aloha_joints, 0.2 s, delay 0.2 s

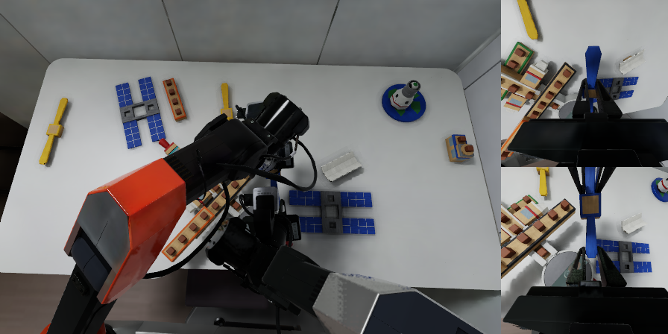R joints 59 123 -66 6 -48 41, 300 -21 91, 75 -11 -65, 7 -97 25, 19. L joints -42 135 -115 44 4 -47, 388 -6 118, 31 -22 -93, 9 -96 26, 13. Camera 178 23 690, 32 2 -95, 8 -100 0
[-0.741, 2.352, -2.000, 0.763, 0.077, -0.826, 0.14, 1.027, 2.153, -1.158, 0.100, -0.843, 0.711, 0.20]

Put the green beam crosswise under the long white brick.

[-0.737, 2.353, -2.000, 0.763, 0.076, -0.823, 0.00, 1.027, 2.153, -1.158, 0.099, -0.843, 0.711, 0.34]
